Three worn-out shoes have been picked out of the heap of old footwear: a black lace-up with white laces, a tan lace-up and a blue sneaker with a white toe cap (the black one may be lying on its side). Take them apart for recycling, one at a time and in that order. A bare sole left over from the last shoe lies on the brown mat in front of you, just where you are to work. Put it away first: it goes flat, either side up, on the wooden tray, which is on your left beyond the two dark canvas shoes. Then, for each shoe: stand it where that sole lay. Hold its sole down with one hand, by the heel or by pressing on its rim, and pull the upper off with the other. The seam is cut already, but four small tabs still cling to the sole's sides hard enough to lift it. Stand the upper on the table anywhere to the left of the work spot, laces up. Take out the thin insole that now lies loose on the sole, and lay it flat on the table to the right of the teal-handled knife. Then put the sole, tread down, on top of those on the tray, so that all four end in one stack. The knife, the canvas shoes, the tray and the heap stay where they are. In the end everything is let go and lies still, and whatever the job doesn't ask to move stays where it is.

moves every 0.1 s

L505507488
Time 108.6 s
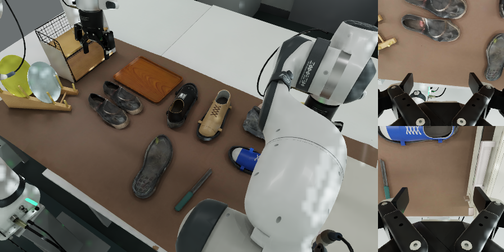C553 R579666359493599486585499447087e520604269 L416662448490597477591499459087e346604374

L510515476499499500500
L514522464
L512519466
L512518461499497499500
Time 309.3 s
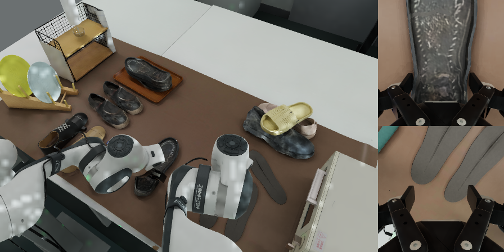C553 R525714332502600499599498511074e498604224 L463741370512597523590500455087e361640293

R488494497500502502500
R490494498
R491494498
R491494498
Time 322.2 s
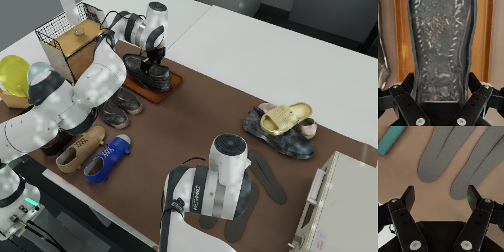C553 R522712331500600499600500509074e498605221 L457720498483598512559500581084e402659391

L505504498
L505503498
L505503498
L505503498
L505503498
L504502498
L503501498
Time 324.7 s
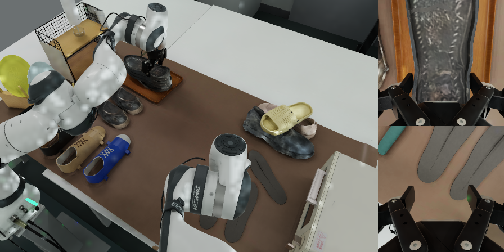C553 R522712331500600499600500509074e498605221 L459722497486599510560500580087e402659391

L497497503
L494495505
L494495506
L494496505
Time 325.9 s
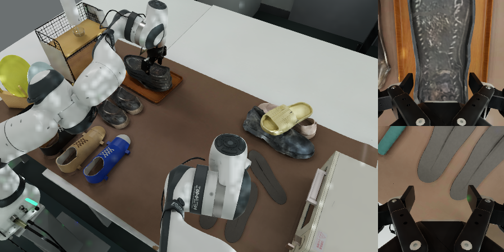C553 R522712331500600499600500509074e498605221 L458718498485598511559500581087e401658391

L495464495
L488461480
L481461467
L476466456
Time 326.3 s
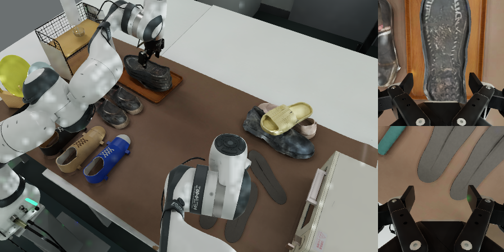C553 R522712331500600499600500509074e498605221 L456706496483598514559499581087e401654388

L473473449497501498500
L472482450496501498500
L476493462496501498500
L478498470497502498500
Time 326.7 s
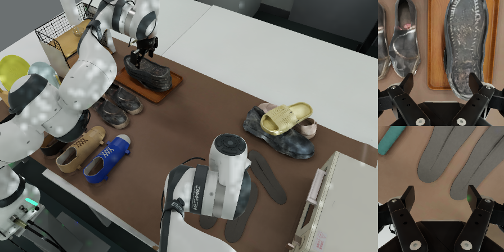C553 R522712331500600499600500509074e498605221 L450697483483598512557499582087e402646373

L480501477498502498500
L481501480498502498500
L484500481498503499500
L486500482498503499500
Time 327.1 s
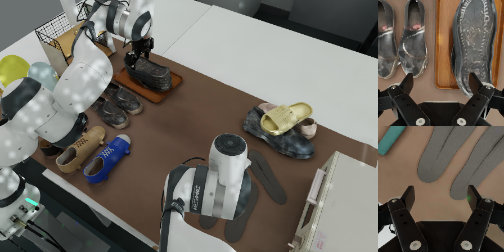C553 R522712331500600499600500509074e498605221 L447695479484598512557500582087e402643367

L488501484498503499500
L488502485499503499500
L488503486499503499500
L489504486498503499500
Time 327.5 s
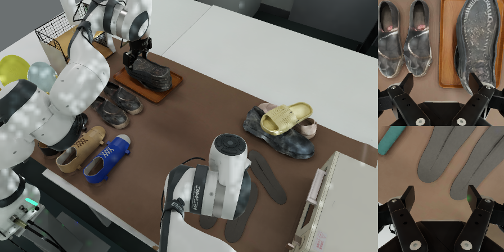C553 R522712331500600499600500509074e498605221 L445693476484598512557499582087e402641364

L489504487498503499500
L491505489498503499500
L492506491498503499500
L493507493498503499500
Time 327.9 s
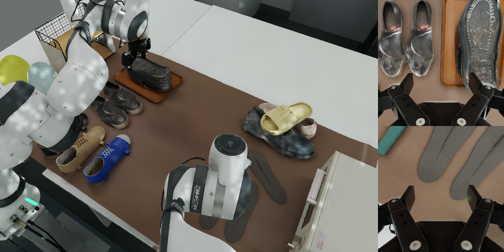C553 R522712331500600499600500509074e498605221 L444692475484598512557499582087e401640362

L493508494498503499500
L493508494498503499500
L494507494498502499500
L496506495
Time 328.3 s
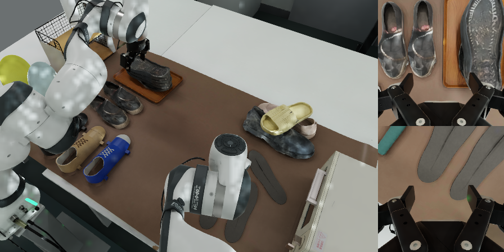C553 R522712331500600499600500509074e498605221 L443694474484598511559500581087e401639360

L498504497
L500503499
hold
hold
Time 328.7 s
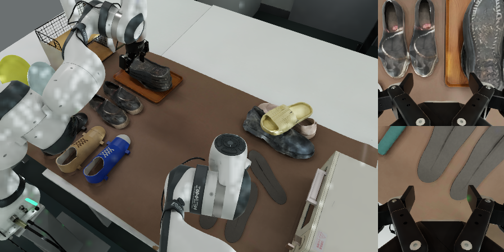C553 R522712331500600499600500509074e498605221 L443695473485598510559501581087e400638359

L501499502
L500499502
L500499502
L500499502
L500499502
L500499502
L500499502
L500499502
L501499502
L501499502
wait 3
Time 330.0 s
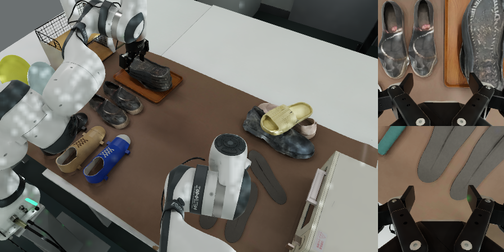C553 R522712331500600499600500509074e498605221 L443694474485598511559500581087e400638360

hold
hold
hold
hold
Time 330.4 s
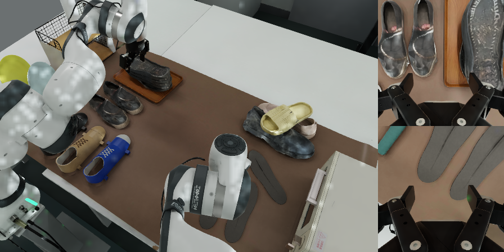C553 R522712331500600499600500509074e498605221 L443694474485598511559500581087e400638360

done
